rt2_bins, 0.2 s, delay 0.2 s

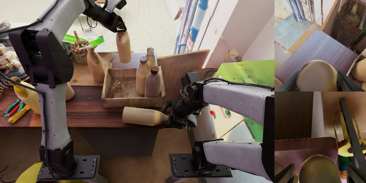R 174 -138 33, 6 50 -87, -99 12 0, 62. L 528 53 268, 48 -59 -65, -79 -62 -1, 43. Camera -97 -19 568, 62 0 -78, -1 -100 -2

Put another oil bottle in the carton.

0 128 128 128 128 128 128 96 92 126 121 128 136 102 255
